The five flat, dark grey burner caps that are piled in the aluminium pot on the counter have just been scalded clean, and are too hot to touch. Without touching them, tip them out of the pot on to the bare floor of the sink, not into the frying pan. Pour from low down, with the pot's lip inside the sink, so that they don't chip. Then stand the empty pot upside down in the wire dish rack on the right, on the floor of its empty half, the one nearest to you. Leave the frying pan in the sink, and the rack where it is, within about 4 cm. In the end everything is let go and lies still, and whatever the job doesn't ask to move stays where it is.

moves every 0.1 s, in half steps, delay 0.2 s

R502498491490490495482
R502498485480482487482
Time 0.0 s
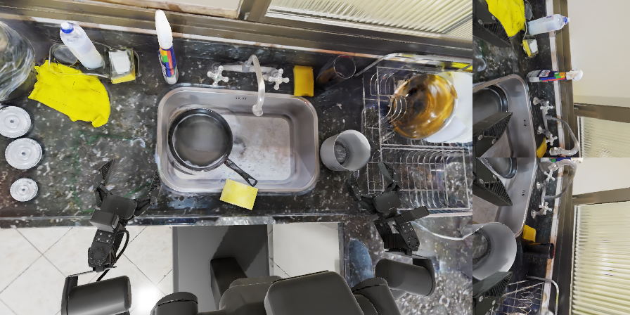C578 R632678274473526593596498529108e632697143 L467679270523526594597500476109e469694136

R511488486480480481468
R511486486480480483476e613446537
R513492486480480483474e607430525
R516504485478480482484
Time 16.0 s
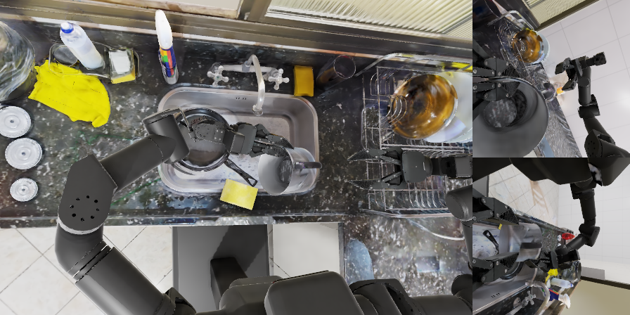C578 R599649263407537494493499600052e683638183 L570667276598507482481536409008e450637235

R499494498 L504496499
R498496499 L502494499
R498496499 L502494499
R498496501 L502494499
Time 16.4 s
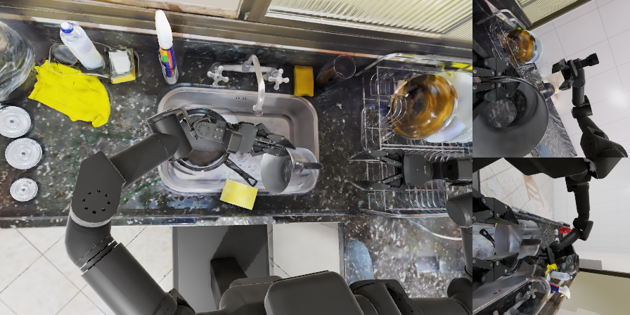C578 R599648263406535500500500600052e683641180 L571666276598501479481538409008e453641237

L503494497
L503496497
hold
hold
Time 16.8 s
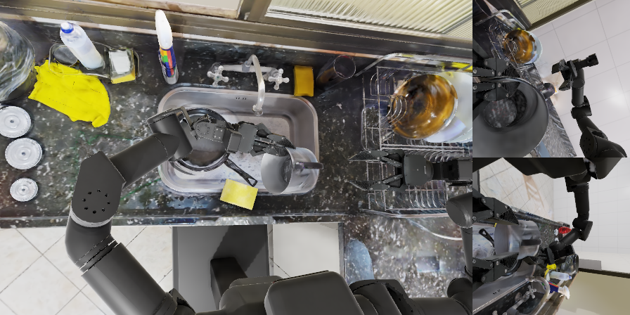C578 R599648263406535500500500600052e683641181 L571666276598500480481538409008e453641237

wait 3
R476506503499500498500
R451514504499498496500
R441522499496496495500
R449522498496498495500
R463518496
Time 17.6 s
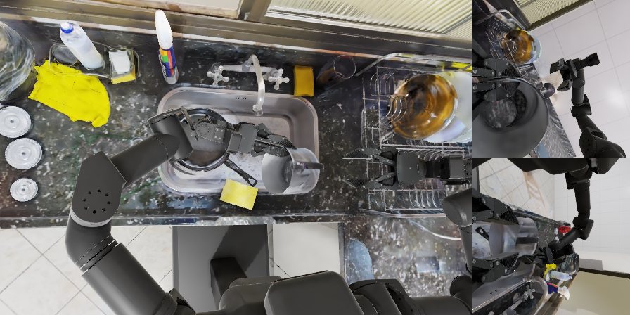C578 R593649264407536500500500600052e683639183 L571666275598500480481538409008e453641237

R472516496498498499493
R474516497498498499493
R476516497498498499494
R480512496
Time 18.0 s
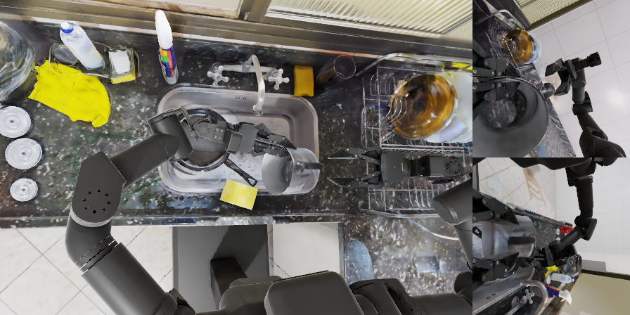C578 R586651264407537499499500600049e683636186 L571666275598500480481538409008e453641237

R486510496
R489510497
R491510497
R489510497498500501484
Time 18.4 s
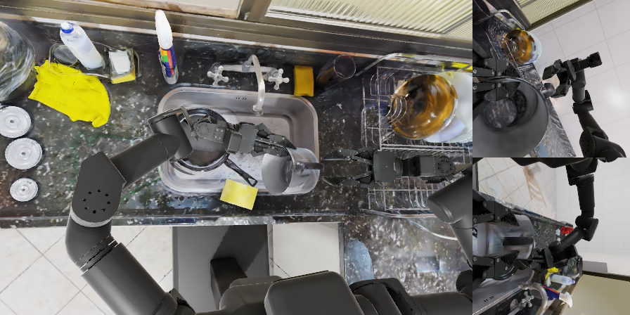C578 R582653264407538499499501600045e683634188 L571666275598500480481538409008e453641237

R489508497498500501484
R489508497498498499488
R493506498499498498468
R498506499500500500471
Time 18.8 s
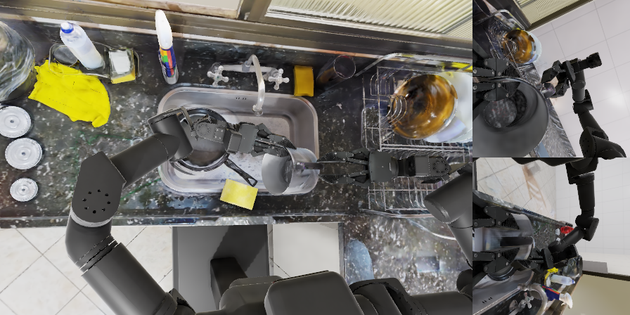C578 R580654264407538498499501600032e683634189 L571666275598500480481538409008e453641237

R502506499498500501481
R502506499498500501484
R500506500498500501484
R499506498498500499484
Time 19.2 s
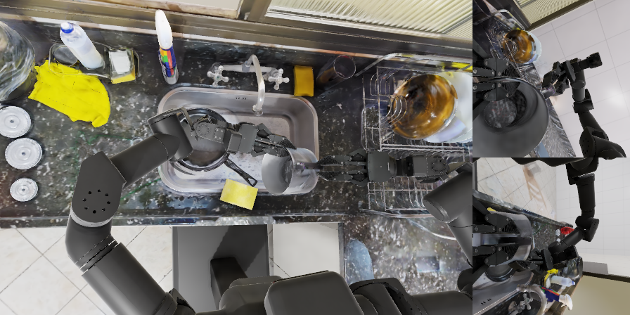C578 R579654264407538498498501600017e683633189 L571666275598500480481538409008e453641237

R499504498
R499504498
hold
hold
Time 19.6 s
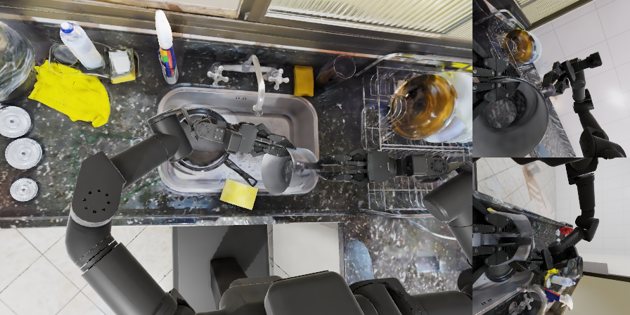C578 R579654264407538498498501600017e683633190 L571666275598500480481537409008e453641237

hold
L500500500500500500540
L500500500500500500540
L498504501501500502534
R500492500 L498512499501500504516
R501492502 L498512499499500502505
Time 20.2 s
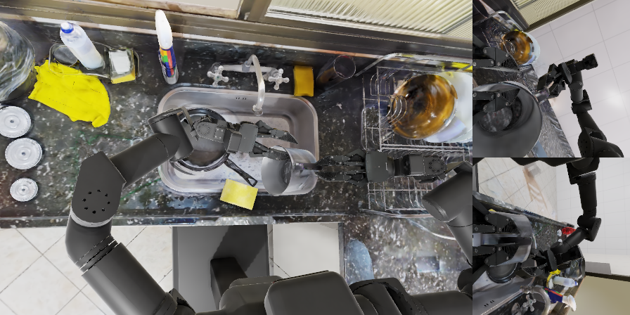C578 R579656264408539497498503600017e683633190 L571664276598498480482538409038e453641237

R501494502 L498508501
R501496502 L498506501
L498506501
hold
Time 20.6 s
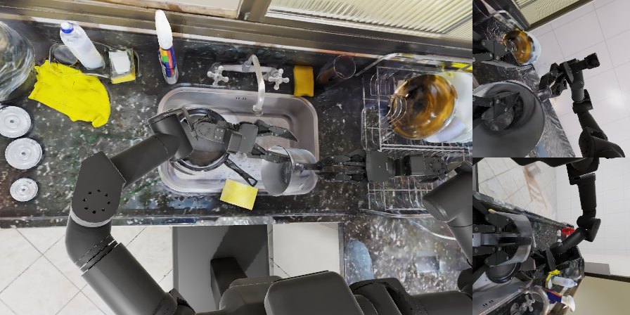C578 R579655264408538497498502600017e683633190 L571665275598499480481538409048e453641237

L471502507
L443500511
R501524512501514498490 L430500519
R504550522502528493490 L432500518
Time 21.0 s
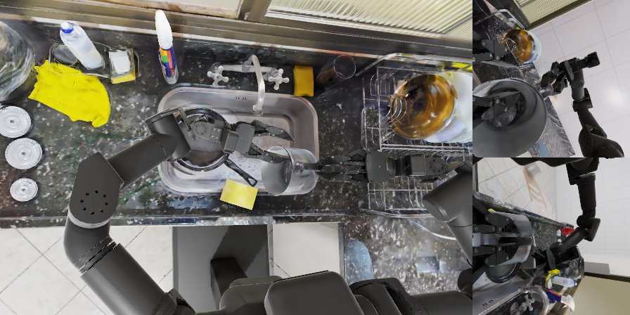C578 R579655264408538497498502600017e683634189 L567665276598500479481538409048e451641235

R504566520499532490490 L450500515
R499566517497532490490 L467500510
R500568515497532490490 L476500505
R503568512495530491490 L477498507
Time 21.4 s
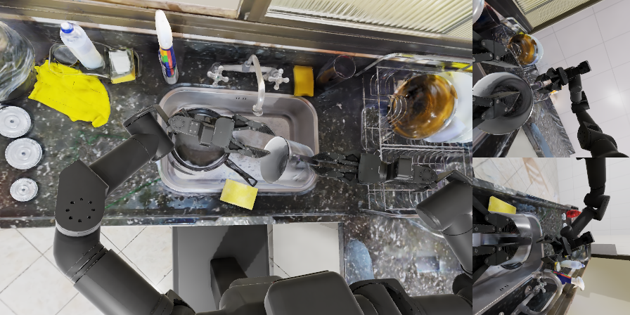C578 R580664269411543516518500598017e683637185 L555666279598500480481537409048e447642232

R505568509493530492490 L477498507
R507568508495532491490 L476498505
R508570506494532493490 L475498507
R507570504494530493490 L475498507
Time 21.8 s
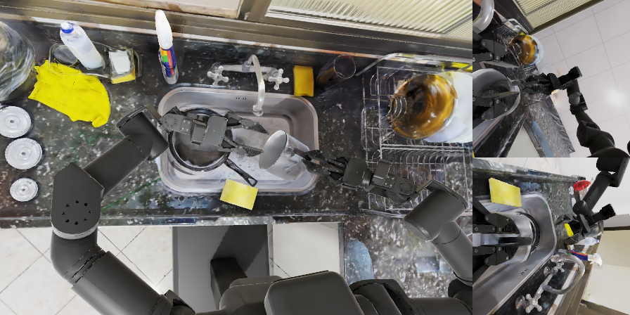C578 R582677274421549537542500591017e683641181 L550666279598500479481537409048e445642230

R508570506493530492490 L475498507
R507570504491530492490 L477498507
R506566505491530492490 L477496507
R507566504489530491490 L477496507
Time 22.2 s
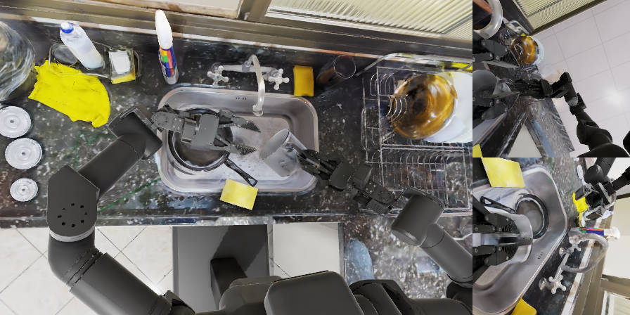C578 R585690277435554553564501577017e683641182 L545666281598500479481537409048e444642229

R506560500486528489490 L475498507
R506556500486528489490 L475498507
R508546500485528490490 L475498507
R512540497482528489490 L477496507
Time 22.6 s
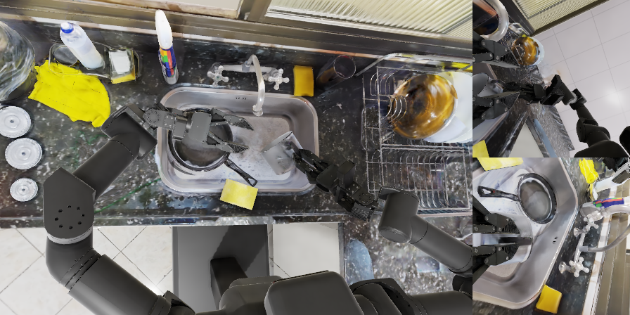C578 R588702280453562562581502559017e682636191 L540666282598500479481537409048e443642228

R513534500481526487490 L477498507
R513530502482526489490 L475498507
R511522509480520487490 L475498507
R508518514475516485490 L477496507
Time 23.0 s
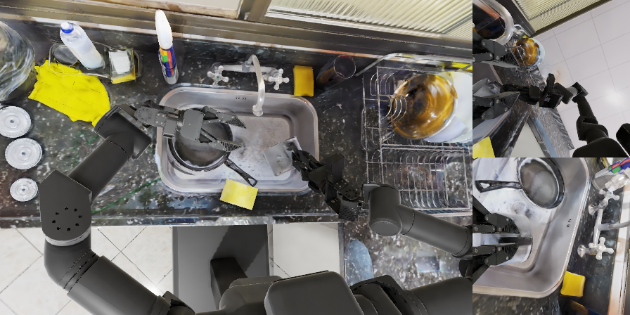C578 R591710280472574561592502539017e678628205 L535666283598500479481537409048e442643227

R503504530475506485490 L476498505
R497494538473498485490 L475498507
R492484544475492486490 L477498507
R490488538480490489490 L483496505
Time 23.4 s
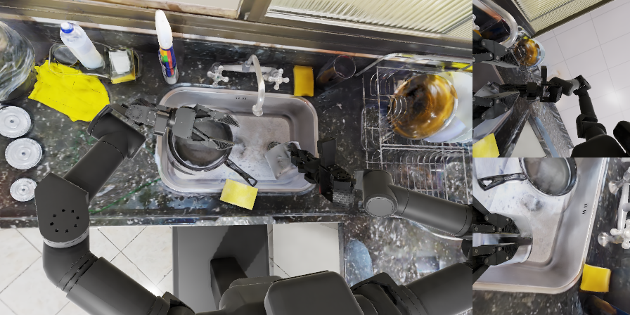C578 R592714282485588545596501529017e669620219 L530666284598500479481537409048e441643226

R496494528485492490490 L487498504
R500498515492494494490 L490498503
R499500511492494494490 L492498502
R498504509488494495490 L492496502
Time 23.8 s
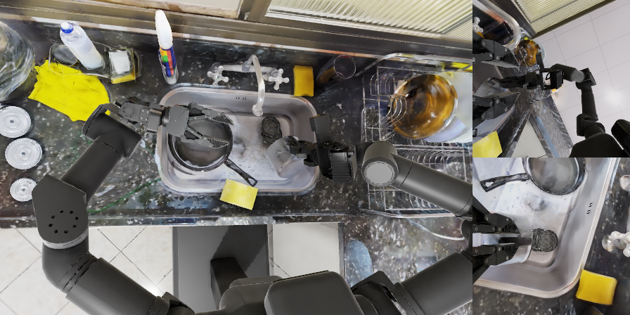C578 R590712288488594532594500534017e658611229 L527666284598500480481537409048e441644226

R496502514490494495490 L491498505
R499504511489496493490 L491498505
R498506507488494493490 L492498502
R500504508490494495490 L494496502
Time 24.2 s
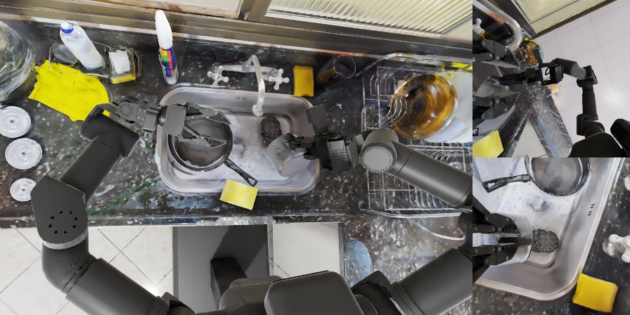C578 R589711290490596525593500537017e653609233 L525666285598500480481537409048e440644225

R503504503495498497490 L496498501
R504506499 L499498502
R505508494
R505506496
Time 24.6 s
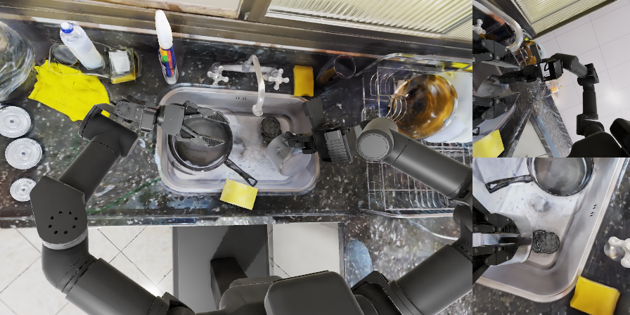C578 R589711292491598520592501539017e648607236 L524666285598500480481537409048e440644225

R505506496
R505506496
R505506496
R504504499
hold
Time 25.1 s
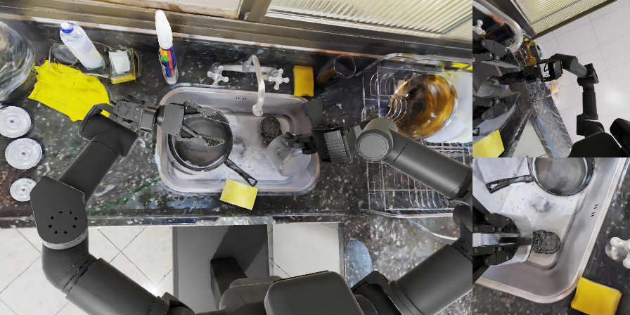C578 R589711292491598519592501539017e648607236 L524666285598499480481537409048e440644225

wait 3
R491488505497482497490
R479478508496466495490
R472468517498462494490
R473466514497462497490
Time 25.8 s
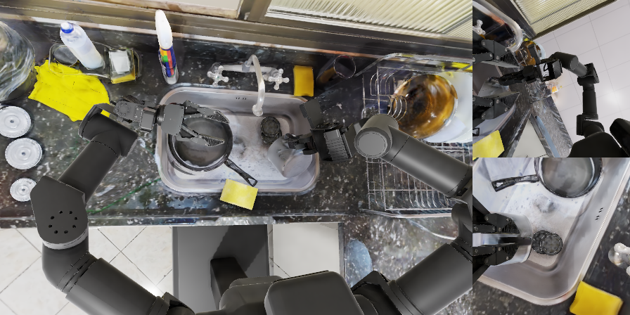C578 R588711291491598516588500547017e645607237 L524666285598499480481537409048e440644225

R476464511497462497490
R479462506496464495490
R494448495496464495490
R507432488496462495490
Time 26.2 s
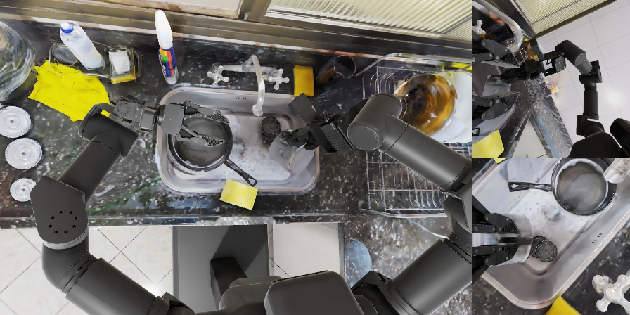C578 R584705293491599510571499570017e638603239 L524666285598499480481537409048e440644225

R531416476496470495490
R547406467496476495490
R559404468498484494490
R561406465501490496490
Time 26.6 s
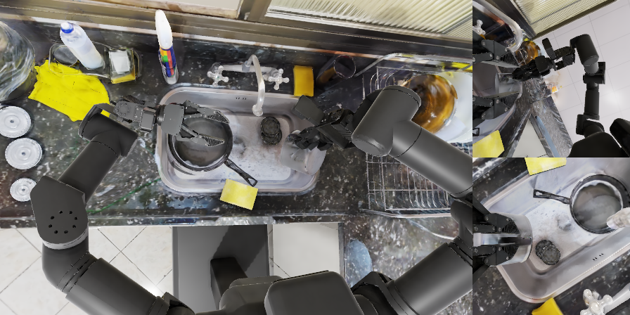C578 R589692289494600503552501585017e639598236 L524666285598499480481537409048e440644225

R566410464501496496490e534442425
R568412463501498496490e530438418
R580414466500500494490
R580418466500500494490
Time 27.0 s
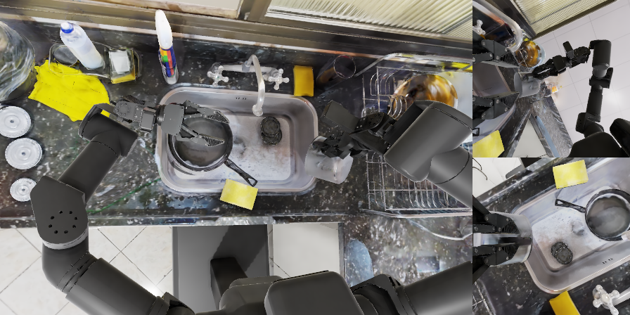C578 R601674280497600500546501589017e646589224 L524666285598499480481537409048e440644225

R578432467500500492490
R574442468499498490490e509460424
R569456473499496488490e500462431
R568460478500498485490
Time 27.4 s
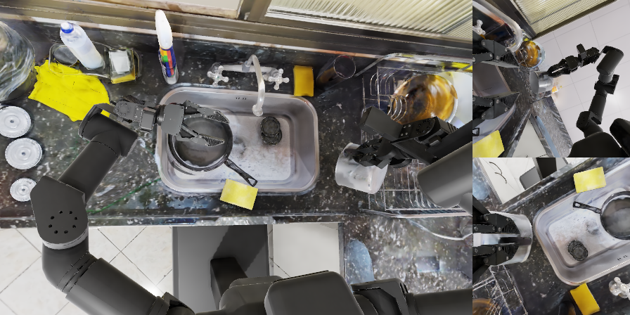C578 R617659273502600498546501589017e652582210 L524666285598499480481537409048e440644225

R567474478498496486490
R567480480495494485490
R569490480494492481490
R572496481496490478490
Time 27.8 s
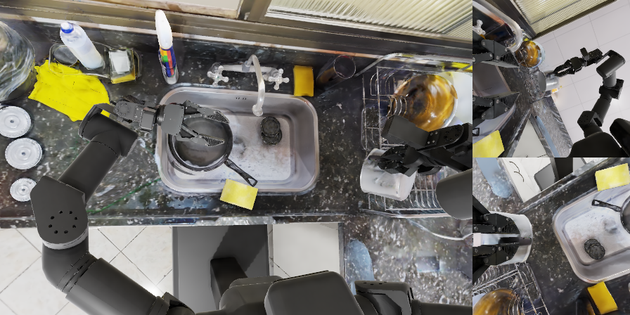C578 R631653269512599496542499591017e653577199 L524666285598499480481537409048e440644225

R570508481494490479490
R568514484494490479490
R567522486493490477490
R566526489493488477490
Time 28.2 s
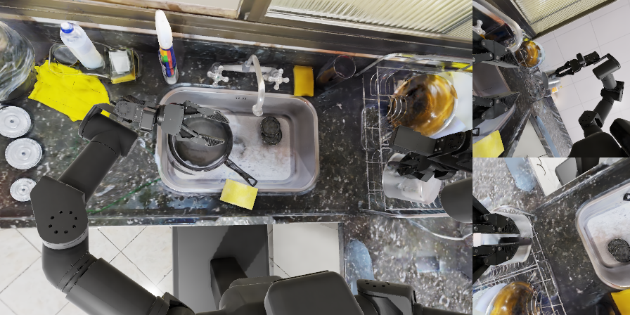C578 R645653266527596494535496594017e653576194 L524666285598499480481537409048e440644225

R566530489491488478490
R564532490491488478490
R564534490493488477490
R563536488491488478490
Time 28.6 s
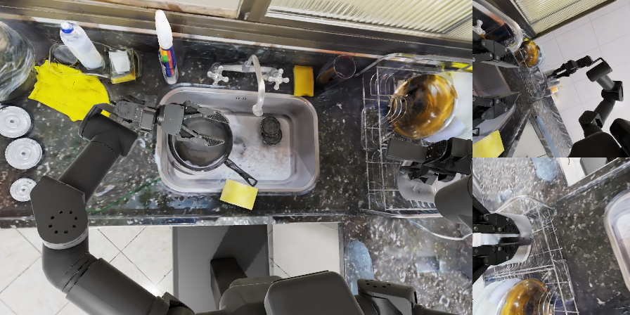C578 R659658264543590492526496596017e653575193 L524666285598499480481537409048e440644225

R561536488492490479490
R562536490492490481490e508508512
R560540491493490483490e510512514
R557546489494492485490
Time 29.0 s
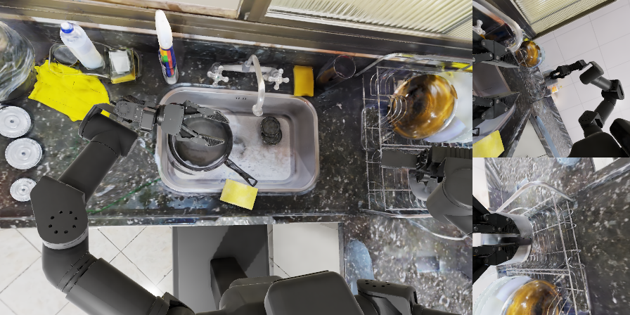C578 R672665263557582492518497598017e652575194 L524666285598499480481537409048e440644225

R553550489494492487490
R552552491495494489490
R541560492496498495490
R536564494
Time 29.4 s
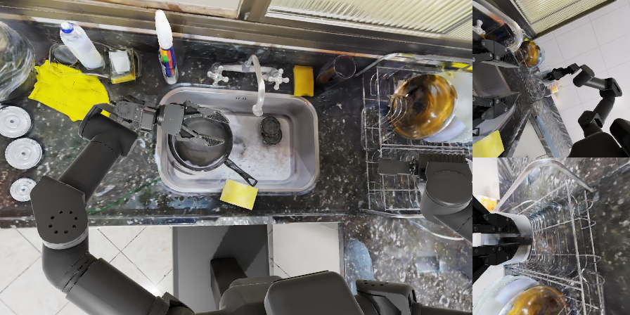C578 R684673262566575494511498599017e654578198 L524666285598499480481537409048e440644225

R530560497
R525552499
R518542499
R512524499
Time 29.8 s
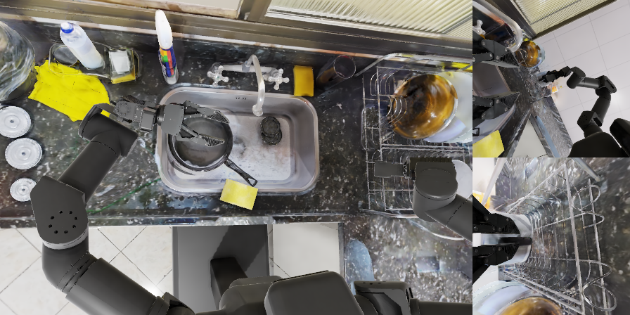C578 R691685261567574494510499599017e657583203 L524666285598499480481537409048e440644225

R510518499
R511520503
R511522501
R508516500
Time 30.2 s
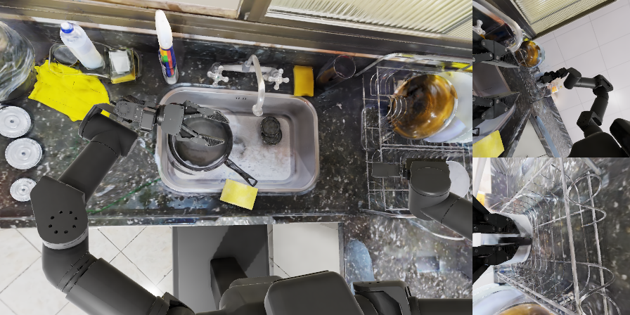C578 R693690261567574493510500599017e659586205 L524666285598499480481537409048e440644225

R508512500
R507512502
R507512502501498502490
R507512502
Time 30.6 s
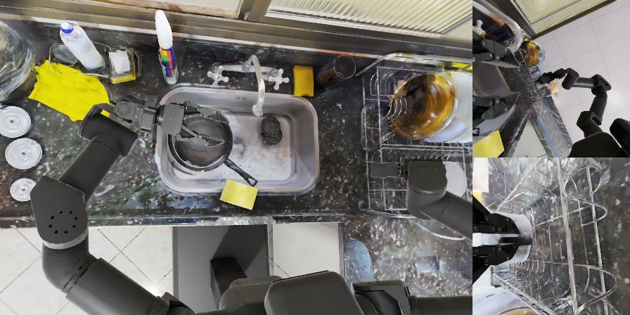C578 R695694261567574493510500599017e661588206 L524666285598499480481537409048e440644225

R507508502
R503504503
hold
hold
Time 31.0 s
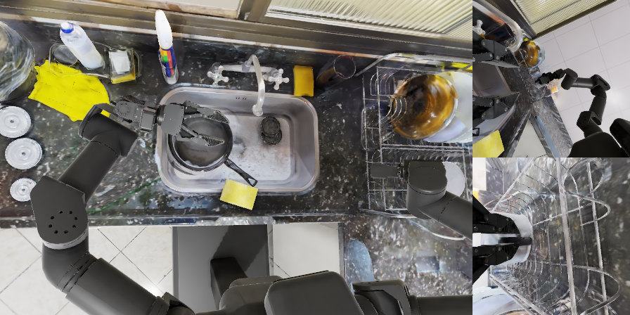C578 R696696261566575493510500600017e662589206 L524666285598499480481537409048e440644225

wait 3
R501504502
R501510502
R499512502
R499510502
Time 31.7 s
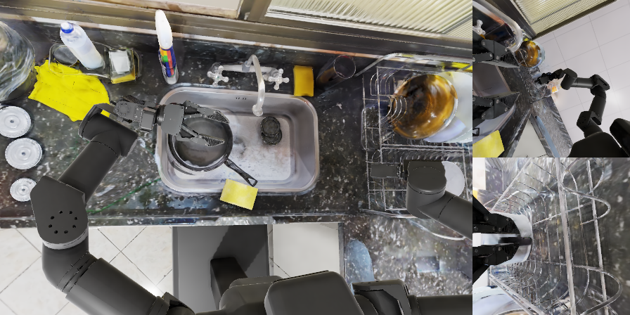C578 R696696261566574494510500600017e662590207 L524666285598499480481537409048e440644225

R499508502
R500508500
R500508500
R500508500
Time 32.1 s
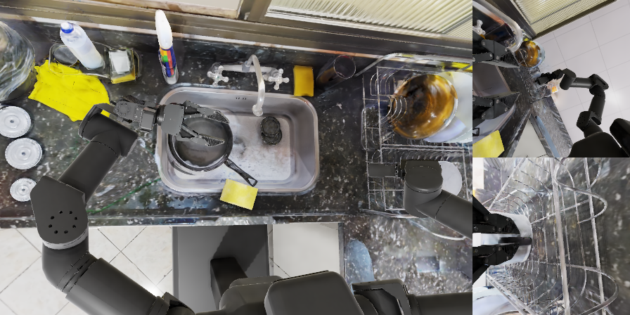C578 R696698262566574494510500600017e662591208 L524666285598499480481537409048e440644225

R501508502
R500508500
R498508501
R498508501
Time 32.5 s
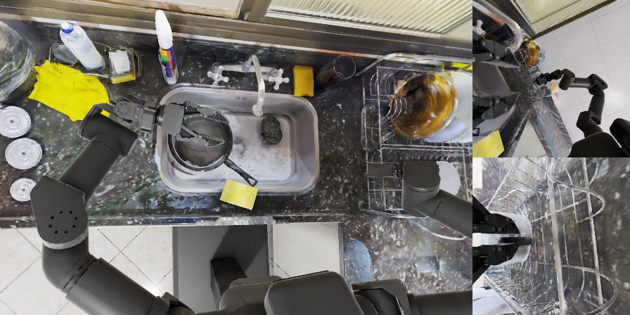C578 R696700262566574494510500600017e663593209 L524666285598499480481537409048e440644225

R498508501
R499510496
R499512496
R498514494
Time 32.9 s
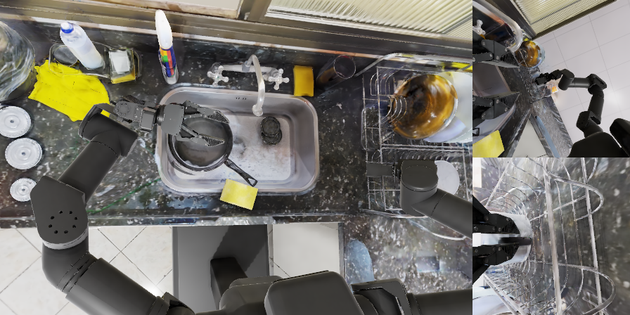C578 R696701262567574494509499600017e663594210 L524666285598499480481537409048e440644225

R500500500500500500490
R500500500
hold
hold
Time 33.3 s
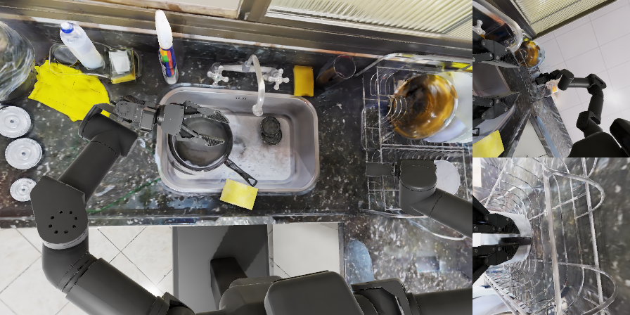C578 R697701263567574495509498600017e663594210 L524666285598499480481537409048e440644225

hold
hold
R499502498500500500529
R499502498500500500529
R499502496500500500524
